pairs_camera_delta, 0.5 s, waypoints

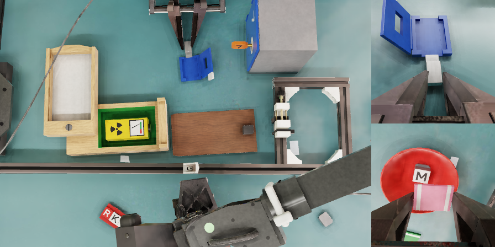R 26 175 719, 3 16 99, -13 -98 16, 39. L 5 -169 834, 2 93 37, -100 2 2, 13. Camera 804, -1 -18 -98

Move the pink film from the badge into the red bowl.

R: position x=-4 y=+13 z=+1 rotation rx=-0.6 ry=-1.1 rz=+0.9 grip=-39 | L: position x=-4 y=-3 z=+6 rotation rx=+0.3 ry=-0.5 rz=+0.2 grip=-13
